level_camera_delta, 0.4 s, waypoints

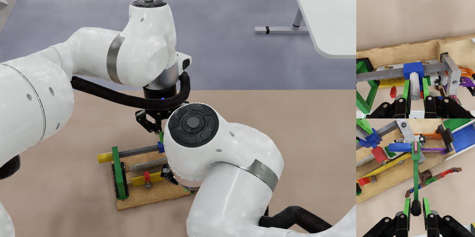R 35 703 359, 5 97 22, 98 0 -21, 25. L -29 715 509, 8 98 -19, 97 -4 22, 23. Camera 836, 0 79 62, 100 0 0

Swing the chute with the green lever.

R500500500500500500501 L503500501
